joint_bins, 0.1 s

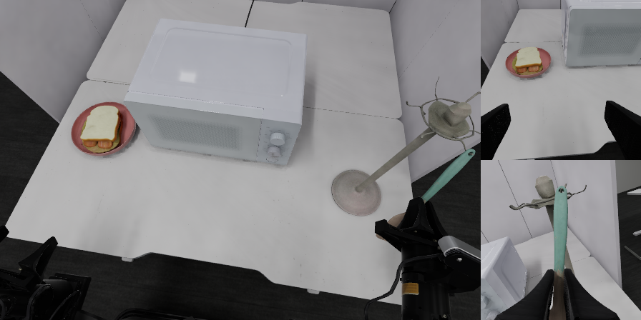R joints -61 48 -27 -84 -51 91, 269 -419 335, 98 -16 -13, -19 -94 -29, 11. L joints 2 0 -28 -8 62 6, 110 289 267, 88 -6 -47, -5 -100 3, 100. Camera 98 -129 783, 42 7 -90, 16 -99 0

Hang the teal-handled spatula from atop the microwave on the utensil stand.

130 132 132 140 125 113 0 128 128 128 128 128 128 255
